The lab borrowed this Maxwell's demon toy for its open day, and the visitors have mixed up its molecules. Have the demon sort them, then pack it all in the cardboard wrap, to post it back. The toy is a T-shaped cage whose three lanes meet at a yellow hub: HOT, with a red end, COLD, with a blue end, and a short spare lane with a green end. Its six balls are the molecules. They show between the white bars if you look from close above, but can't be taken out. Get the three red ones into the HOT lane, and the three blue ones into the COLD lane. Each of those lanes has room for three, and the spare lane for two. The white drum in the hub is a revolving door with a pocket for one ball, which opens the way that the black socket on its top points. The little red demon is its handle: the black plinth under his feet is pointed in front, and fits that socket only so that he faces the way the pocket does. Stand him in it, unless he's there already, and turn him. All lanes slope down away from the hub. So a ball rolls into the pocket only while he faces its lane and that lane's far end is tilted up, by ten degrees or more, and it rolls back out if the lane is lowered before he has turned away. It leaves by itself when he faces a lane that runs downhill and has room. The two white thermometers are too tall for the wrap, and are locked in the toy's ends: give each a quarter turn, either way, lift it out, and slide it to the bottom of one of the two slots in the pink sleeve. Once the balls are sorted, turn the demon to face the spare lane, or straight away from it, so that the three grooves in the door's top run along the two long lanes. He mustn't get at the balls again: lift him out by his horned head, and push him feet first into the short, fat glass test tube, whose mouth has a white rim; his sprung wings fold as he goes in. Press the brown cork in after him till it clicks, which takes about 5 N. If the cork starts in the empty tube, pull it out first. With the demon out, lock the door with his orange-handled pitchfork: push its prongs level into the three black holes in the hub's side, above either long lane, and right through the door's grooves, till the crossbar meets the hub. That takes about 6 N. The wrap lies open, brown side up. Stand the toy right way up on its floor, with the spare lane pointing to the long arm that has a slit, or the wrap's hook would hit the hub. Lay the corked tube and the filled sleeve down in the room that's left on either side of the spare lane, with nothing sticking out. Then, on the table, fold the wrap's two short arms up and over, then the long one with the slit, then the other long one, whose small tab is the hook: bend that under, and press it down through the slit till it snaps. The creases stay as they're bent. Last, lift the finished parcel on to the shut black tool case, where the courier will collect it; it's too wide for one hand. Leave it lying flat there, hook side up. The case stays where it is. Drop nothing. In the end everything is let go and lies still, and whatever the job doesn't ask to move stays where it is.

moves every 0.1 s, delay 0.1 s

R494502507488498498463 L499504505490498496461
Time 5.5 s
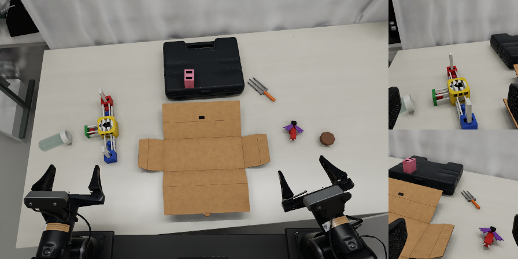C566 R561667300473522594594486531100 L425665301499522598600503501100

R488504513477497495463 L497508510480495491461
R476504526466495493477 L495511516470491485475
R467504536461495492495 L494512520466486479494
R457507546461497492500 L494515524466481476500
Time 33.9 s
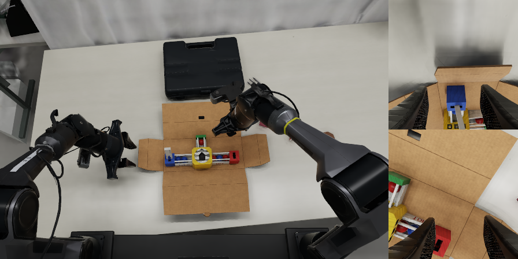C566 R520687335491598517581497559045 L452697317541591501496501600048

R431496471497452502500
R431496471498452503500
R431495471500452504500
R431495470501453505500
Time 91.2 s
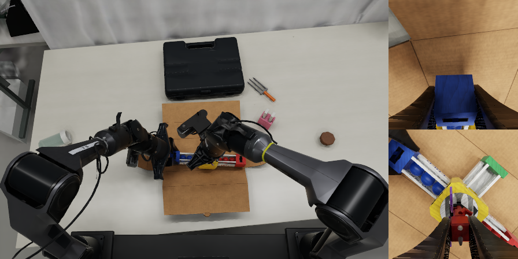C566 R506688317488599511562499578017 L482707319544590501503498600032

R496502500499439496490 L498506496496497496490
R497502500499444496490 L499505495496497497490
R498501499499463498490 L499503494497498498490
R499501498499480499490 L500502494497498499490
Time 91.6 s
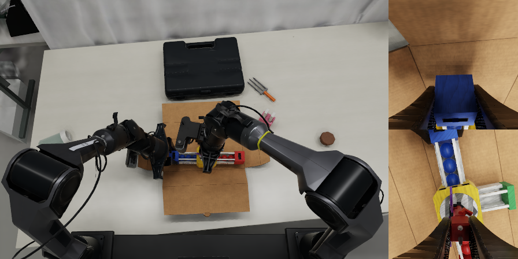C566 R505689318488599502506499600017 L482709319546589501500499600032

R499501497499493500490 L500502494
R499501497 L500501494
R500500497 L500501494
R500500498 L500501495
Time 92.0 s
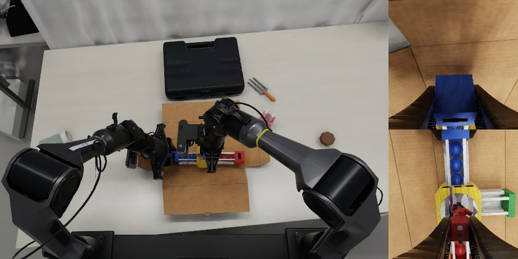C566 R505689318488599501502499600017 L482709319547588500500500600032

L500501496
L500500498
hold
hold
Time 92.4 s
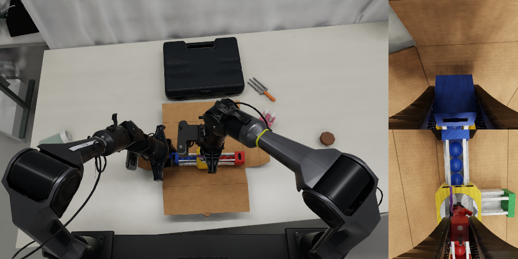C566 R505689318488599500501500600017 L482709318547588499499501600032

hold
R500495500
R500490500
R500483500
R500477500
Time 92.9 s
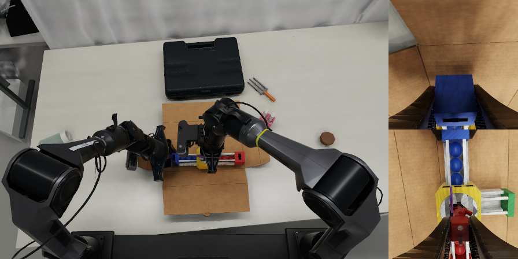C566 R505688317489599499501501600017 L482709318547588499499502600032

R500465494500501507490
R500456487501503514490
R499445478502504524490 L493502501501499501490
R502440472502505530490 L486504501501497502490
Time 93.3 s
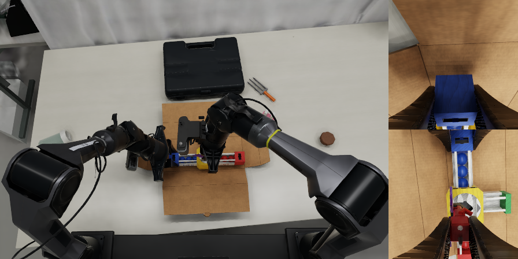C566 R504675313476597498502502600017 L482709318547588499498502600032

R502436470505505534490 L487503501501498502490
R500434470507506537490 L492502501
R499434471510506537490 L497500501
R499434472511506536490 L498500500
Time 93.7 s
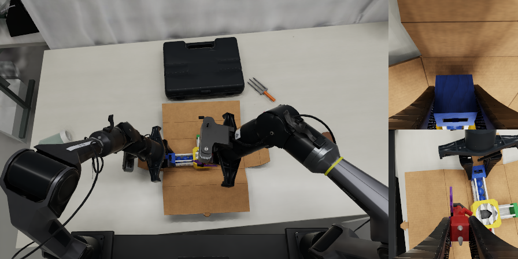C566 R504654301440580504507501600017 L479710318546589500495503600032

R500443477510506531490 L498500500
R501452482509505526490 L498500501
R501471492506504515490
R501486499504503507490
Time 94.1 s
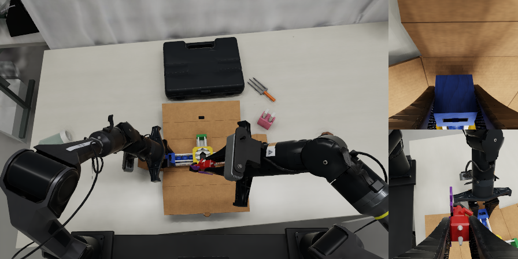C566 R504638293419558512511496599017 L479710318546589500495502600032

R502495504503503502490
R502499504502502501490
R502499504
R502498504
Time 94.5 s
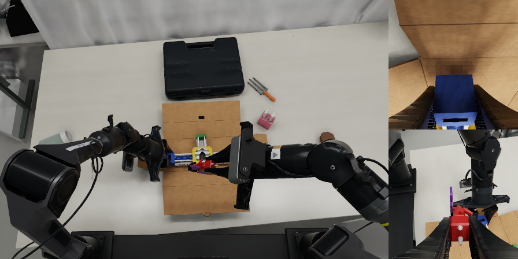C566 R504637293418556513512495599017 L478710318546589500496502600032

R502498504
R501499503
hold
hold
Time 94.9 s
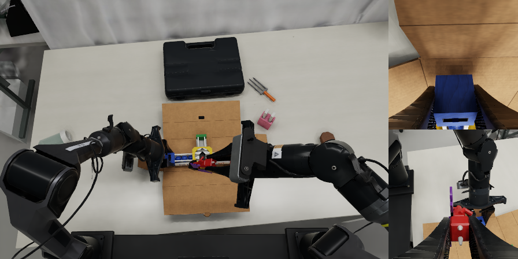C566 R504637294418556515513494599017 L478710318546589500496502600032

hold
hold
L500503500
L500506500
L500508500
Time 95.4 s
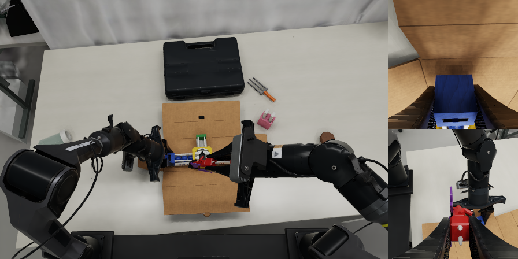C566 R504637294418556515514494599017 L478710318546589501497501600032

L500510500
L500509499
L500506499
L501504499
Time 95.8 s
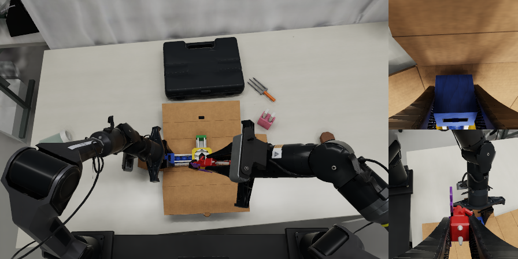C566 R504637294418556515514494599017 L478712318546589501497500600032

L501504499
L501504499
L501504499
L501502499
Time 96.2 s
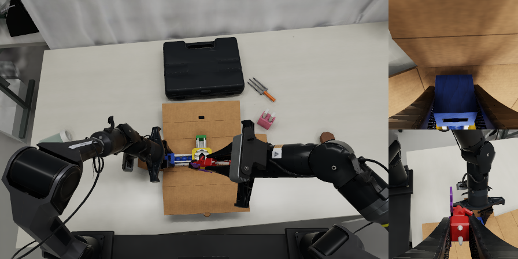C566 R504637294418556515514494599017 L478712318546589501496501600032

hold
hold
hold
L500501499500499500514
L500501500500500500514
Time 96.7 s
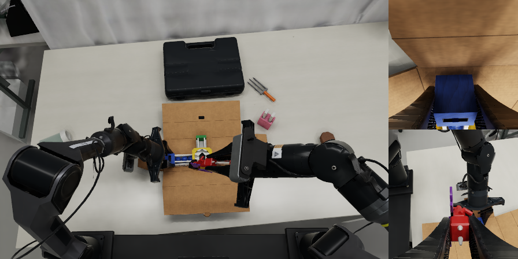C566 R504637294418556515514494599017 L478712318546589501496501600032

L500501500500500500512
hold
hold
hold
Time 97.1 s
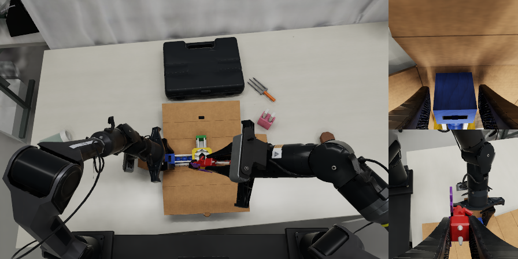C566 R504637294418556515514494599017 L478712318546589501495501600044

hold
L493490499
L487479499
L481469499502503500500
L477466498504506500500
L469470500511517502500
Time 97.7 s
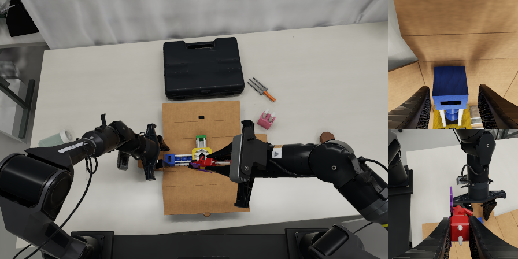C566 R504637294418556515514494599017 L474705319546589503497498600044

L463474501518526504500
L457478503523535506500
L454479503526538508500
L451483504525540510526
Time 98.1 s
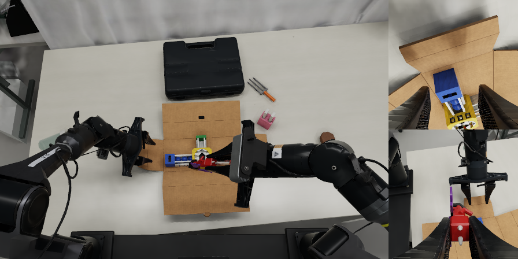C566 R504637294418556515514494599017 L461697322544589509527477593044

L450486504525541512526
L447492505522543513514
L445495506520544514500
L443498507518545514500
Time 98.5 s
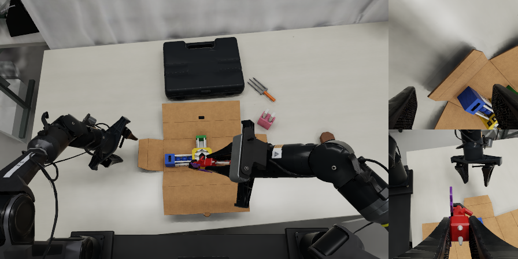C566 R504637294418556515514494599017 L444694323538591514567463564070

L443499509517545514500
L443501509516546514500
L444502509514546514500
L445501509513547513500
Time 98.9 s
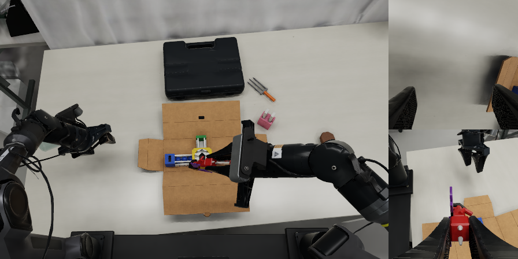C566 R504637294418556515514494599017 L425695326531594514593466518070

L446501508512547513500
L446501507511547512500
L447501507510547512500
L448502507509547512500
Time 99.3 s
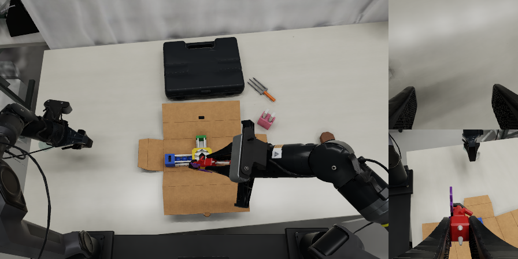C566 R504637294418556515514494599017 L408697328526596512592480466070

L449502507508547511500
L450502506507547511500
L450501506506547511500
L455501504505543510500
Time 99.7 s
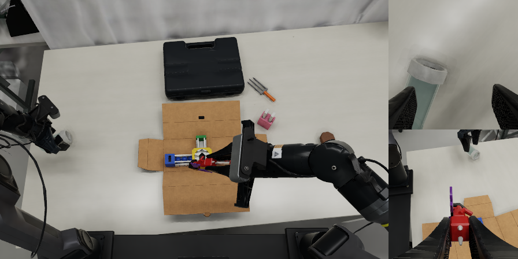C566 R504637294418556515514494599017 L391698331520598509564494423070

L461500503504538508500
L476499501502524505500
L488498499500512502500
L496497498499504501500
